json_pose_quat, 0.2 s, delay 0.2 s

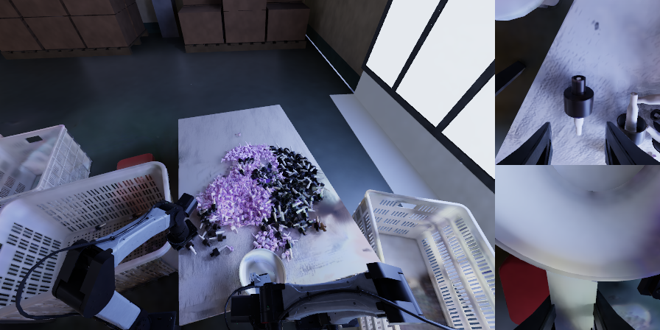R 5 -106 74, 0 0 -100, 17 -98 0, 24. L 257 183 62, -2 0 -100, 67 -74 -2, 44. Camera -53 -54 856, 67 -3 -75, -6 -100 -2
{"right": {"position": [0.005, -0.106, 0.074], "rotation": [0.000, -0.996, -0.087, 0.002], "gripper": 0.024}, "left": {"position": [0.257, 0.183, 0.062], "rotation": [0.005, -0.934, -0.358, 0.009], "gripper": 0.044}}

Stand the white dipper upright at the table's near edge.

{"right": {"position": [0.005, -0.103, 0.064], "rotation": [-0.006, -0.996, -0.085, 0.001], "gripper": 0.058}, "left": {"position": [0.258, 0.183, 0.063], "rotation": [0.005, -0.934, -0.358, 0.007], "gripper": 0.043}}
